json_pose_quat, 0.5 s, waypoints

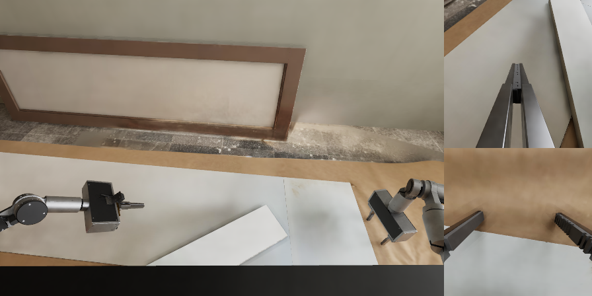R 454 -613 16, -5 -15 -99, -100 -8 6, 92. L 490 293 164, 33 -63 -70, -88 -47 0, 0. Base. Camera 143 -2 865, 66 0 -75, 0 -100 0
{"right": {"position": [0.454, -0.613, 0.016], "rotation": [0.073, 0.733, -0.676, 0.035], "gripper": 0.092}, "left": {"position": [0.490, 0.293, 0.164], "rotation": [0.200, 0.791, -0.476, 0.329], "gripper": 0.000}, "base": [0.000, 0.000, 0.000]}

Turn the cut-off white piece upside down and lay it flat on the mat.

{"right": {"position": [0.455, -0.609, 0.016], "rotation": [0.071, 0.725, -0.684, 0.034]}, "left": {"rotation": [0.199, 0.791, -0.476, 0.328]}}
